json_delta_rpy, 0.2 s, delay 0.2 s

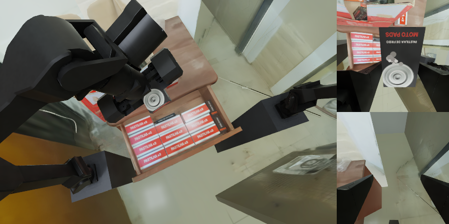R 352 -397 285, 77 2 -64, 1 -100 -1, 86. L 108 104 273, 14 -37 -92, 17 -90 39, 58. Camera -72 121 647, 31 -10 -95, -31 -95 0

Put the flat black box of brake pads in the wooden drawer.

{"left": {"position": {"x": -14.0, "y": -9.1, "z": -58.2}, "rotation": {"roll": 5.8, "pitch": 1.4, "yaw": -1.1}, "grip": 0.64}}
